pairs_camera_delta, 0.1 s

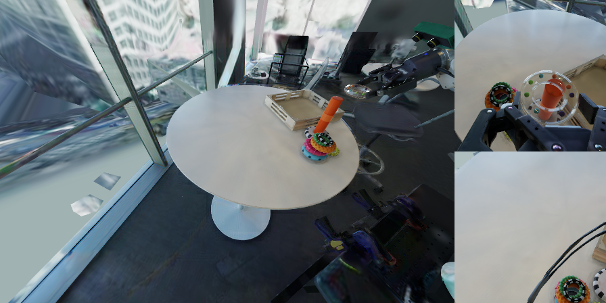R 465 -212 529, -80 29 53, 19 -71 68, 82. Camera 466, 2 -69 -72

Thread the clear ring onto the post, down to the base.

position x=-19 y=-11 z=+22 rotation rx=-0.1 ry=-0.2 rz=+0.6 grip=-25
